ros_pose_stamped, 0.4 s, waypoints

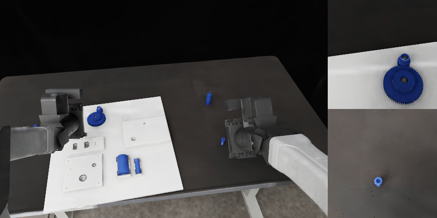R 271 -255 79, 63 -2 -77, -2 -100 1, 25. L 440 197 52, 80 -10 -59, -12 -99 0, 10. Camera -117 0 707, 68 -9 -73, -14 -99 -1
right_pose: {position: {x: 0.2709, y: -0.2546, z: 0.0790}, orientation: {x: 0.942, y: -0.007, z: 0.337, w: 0.007}}
right_gripper: {position: 0.0249}
left_pose: {position: {x: 0.4404, y: 0.1969, z: 0.0523}, orientation: {x: 0.889, y: -0.056, z: 0.454, w: 0.027}}
left_gripper: {position: 0.0103}

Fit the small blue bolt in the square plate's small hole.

right_pose: {position: {x: 0.2890, y: -0.2528, z: 0.0916}, orientation: {x: 0.925, y: -0.007, z: 0.381, w: 0.000}}
left_pose: {position: {x: 0.4404, y: 0.1970, z: 0.0523}, orientation: {x: 0.889, y: -0.055, z: 0.454, w: 0.027}}
left_gripper: {position: 0.0000}
